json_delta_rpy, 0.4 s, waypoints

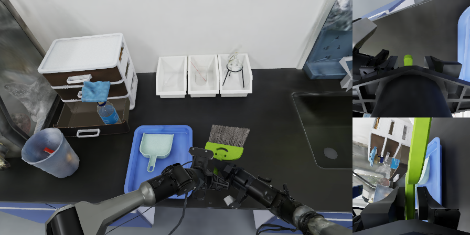R 293 -68 162, 63 73 -25, 10 -40 -91, 16. L 250 -51 143, 33 -46 -83, 35 87 -34, 50. Camera -8 -4 852, 58 11 -81, 7 -99 -9

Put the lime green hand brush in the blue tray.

{"right": {"position": {"x": 0.1, "y": -0.1, "z": -0.2}, "grip": 0.12}, "left": {"position": {"x": -0.9, "y": 0.8, "z": 1.9}, "rotation": {"roll": -0.3, "pitch": 0.0, "yaw": 0.1}}}
